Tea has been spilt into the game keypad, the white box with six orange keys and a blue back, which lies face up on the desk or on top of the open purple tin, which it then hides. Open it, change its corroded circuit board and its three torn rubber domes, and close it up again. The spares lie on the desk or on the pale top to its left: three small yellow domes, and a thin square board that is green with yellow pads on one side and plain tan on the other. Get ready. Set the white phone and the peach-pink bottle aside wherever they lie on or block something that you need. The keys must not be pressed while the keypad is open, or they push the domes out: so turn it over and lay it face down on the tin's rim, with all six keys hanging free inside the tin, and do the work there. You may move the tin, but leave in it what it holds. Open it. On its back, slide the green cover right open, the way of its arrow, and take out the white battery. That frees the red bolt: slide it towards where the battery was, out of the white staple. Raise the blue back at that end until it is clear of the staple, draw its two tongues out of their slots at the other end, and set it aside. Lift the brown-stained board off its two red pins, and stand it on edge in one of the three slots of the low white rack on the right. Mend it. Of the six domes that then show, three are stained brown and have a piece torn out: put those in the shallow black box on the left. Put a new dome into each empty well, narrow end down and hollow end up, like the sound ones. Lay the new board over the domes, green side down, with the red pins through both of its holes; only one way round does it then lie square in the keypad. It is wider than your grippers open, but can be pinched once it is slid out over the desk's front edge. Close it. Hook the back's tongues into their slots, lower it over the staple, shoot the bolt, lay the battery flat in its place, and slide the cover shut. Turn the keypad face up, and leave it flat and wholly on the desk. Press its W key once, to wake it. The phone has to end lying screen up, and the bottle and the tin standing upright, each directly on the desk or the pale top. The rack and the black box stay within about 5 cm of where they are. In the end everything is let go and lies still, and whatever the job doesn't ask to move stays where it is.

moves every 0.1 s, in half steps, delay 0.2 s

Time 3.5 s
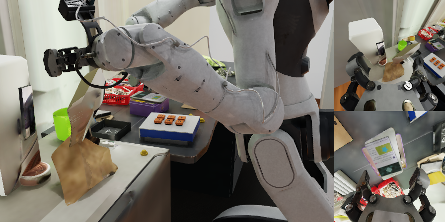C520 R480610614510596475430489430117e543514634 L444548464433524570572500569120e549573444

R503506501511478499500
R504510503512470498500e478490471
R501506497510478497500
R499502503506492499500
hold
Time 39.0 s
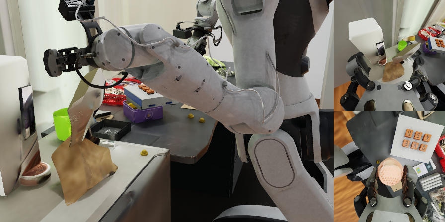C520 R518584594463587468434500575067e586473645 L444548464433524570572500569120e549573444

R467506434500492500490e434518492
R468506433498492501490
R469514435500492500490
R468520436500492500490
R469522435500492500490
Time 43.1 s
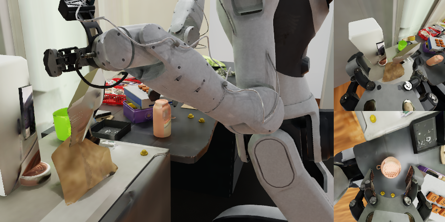C520 R496605553470588463423501564096e541496628 L444548464433524570572500569120e549573444

R516480559501526493500
R519492565502526492500
R519496569502524492500
R519498569502522492500
R516502568502524492500e549512540
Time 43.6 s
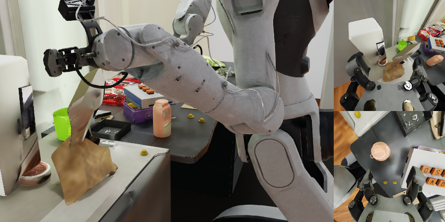C520 R501600571469591472442505581100e553492639 L444548464433524570572500569120e549573444

R519508569502524492500e550518539
R518508563501522493500
R519512565502522492500
R518514567502524492500
R518516567502524492500
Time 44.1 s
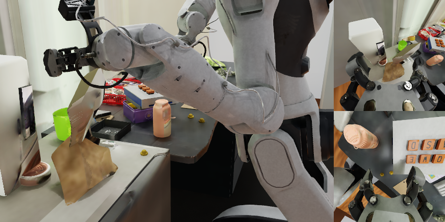C520 R504601586470593480459506591100e564494647 L444548464433524570572500569120e549573444

R516518568502524492500e543522525
R516520568502524492500e544526522
R516520564501522493500
R516524564501522493500
R516528567502524492500
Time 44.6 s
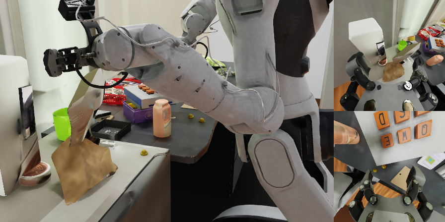C520 R509606605474596488481507598100e574498652 L444548464433524570572500569120e549573444

R516528564502524492500
R518530563502522492500
R518534563502524492500e524528510
R517534561502524492500e521530509
R517538557501524490500
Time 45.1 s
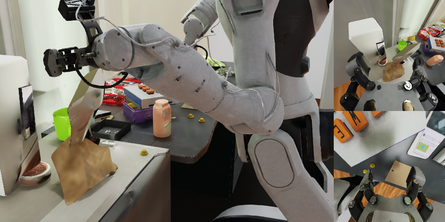C520 R513613622479598496502505600100e579501654 L444548464433524570572500569120e549573444

R515538558501524490500
R515536553502522492500
R509524534503514496500
R506522524501512497500
R506524524500512496500
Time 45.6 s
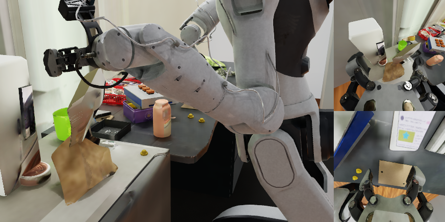C520 R516621634485599500520503598100e581506655 L444548464433524570572500569120e549573444

R507522526502512495500
R503518519501510497500
R502514512501508497500e503516501
R502508508
R500508504500504500500
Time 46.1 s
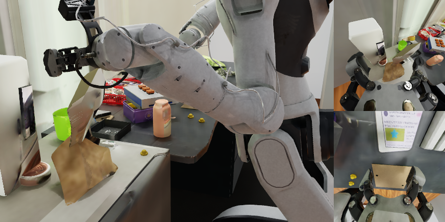C520 R518626639488599502530501596100e580509655 L444548464433524570572500569120e549573444

R501510506502506499500
R503512505501506497500
R500512504499506498500
R501512506501506497500
R500508504
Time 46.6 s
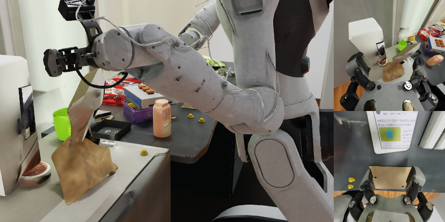C520 R518629641490599503535501594100e579511655 L444548464433524570572500569120e549573444

R498504501
hold
hold
hold
hold
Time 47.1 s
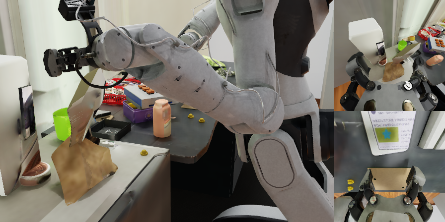C520 R518630641491600504536500593100e578513655 L444548464433524570572500569120e549573444

R503520501
R504540500
R508534498
R504518498
R511506492498494501500
R523502483500486500500
R532502476499482498500
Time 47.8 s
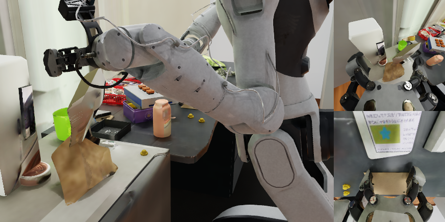C520 R519636641491600504535500594100e576515654 L444548464433524570572500569120e549573444

R533502473499480498500
R536502474499478498500
R538502473499476498500e523500506
R537502476499476498500e523502506
R536502474497478499500
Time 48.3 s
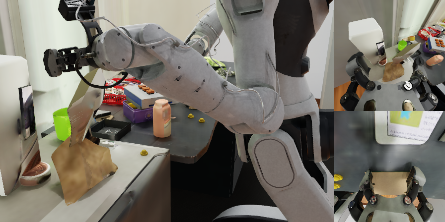C520 R525636636490599503518499598101e579513655 L444548464433524570572500569120e549573444

R540502476498476496500
R540502478498474496500
R533502482499484498500
R527502487
R519478492
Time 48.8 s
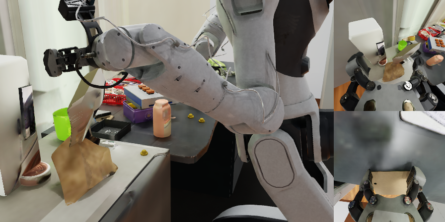C520 R533636631489599500495499600101e584512656 L444548464433524570572500569120e549573444

R510452497
R496462502
R494486501e517502502
Re510508501
hold
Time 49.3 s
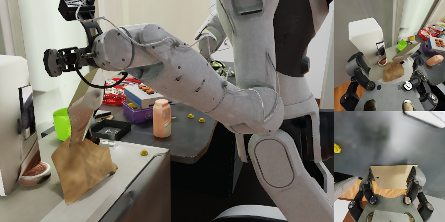C520 R535630630490599500495500600101e588509657 L444548464433524570572500569120e549573444

hold
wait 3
R491492500504486507492
R478484501508472514492
R469484497510468518484
R464486497510468518484
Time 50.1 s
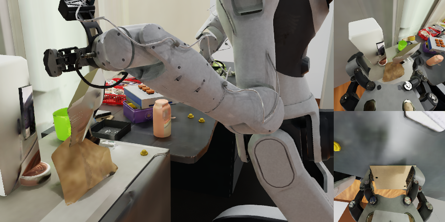C520 R534629630487599501488497599096e590510657 L444548464433524570572500569120e549573444

R467488493508468519485
R465490494509468520493e512504501
R468490492508470523500e514506501
R470490491506472524500
R475492491507470521500
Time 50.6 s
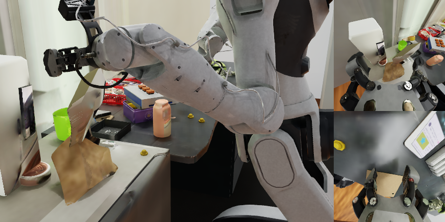C520 R524625629467594503461483590076e591509657 L444548464433524570572500569120e549573444

R473492492508472523500
R475492491509474525500
R478492489509474525500
R482492487507474526500e517514502
R483492489507474526500e519518501
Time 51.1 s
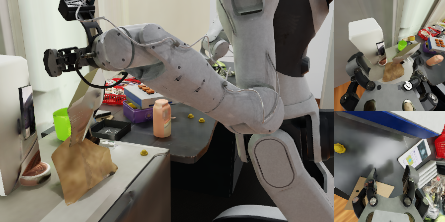C520 R516622626444583498443463574076e593510657 L444548464433524570572500569120e549573444

R485494492507478526500
R484494491510478527500
R488496491510478527500
R489496488510476527500
R492498489511478528500
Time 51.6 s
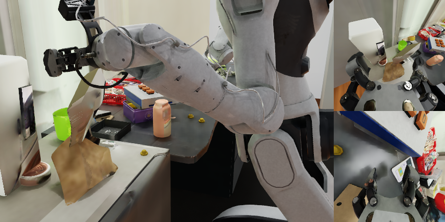C520 R511619623427568490440444558076e594513657 L444548464433524570572500569120e549573444

R493498488511480528500
R496500484511480528500
R494498485511478528500e494532497
R495500487513480527500e500536496
R495498491513484529500
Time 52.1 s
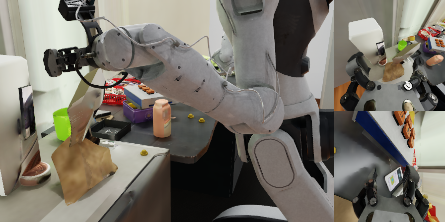C520 R508616618413544477450422538076e589518656 L444548464433524570572500569120e549573444

R497500486513482529500
R497500486514482531500
R497502486516482530500e504548491
R497506486517484527500e533556489
R498506501509494516500
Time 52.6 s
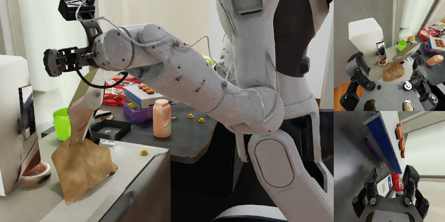C520 R506614616408523468470407521076e587527655 L444548464433524570572500569120e549573444

R498506501509494516500
R494500494514488526500
R496506497517488532500e561576469
R496510502519490531500
R499512507511496517500
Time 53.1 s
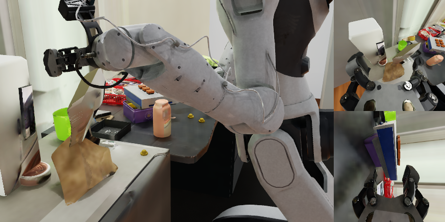C520 R505614612410506458490401507076e594539652 L444548464433524570572500569120e549573444

R503510510
R501504502
hold
hold
hold
